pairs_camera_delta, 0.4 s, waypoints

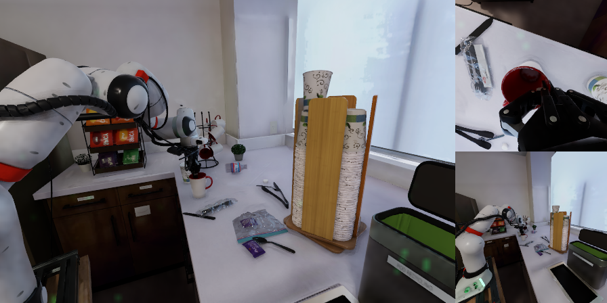R -168 133 1019, 10 98 19, -57 -10 81, 8. Camera 481, -5 -96 -27

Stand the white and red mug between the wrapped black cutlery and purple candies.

position x=+35 y=-40 z=-66 rotation rx=-1.2 ry=+0.1 rz=+0.8 grip=-7
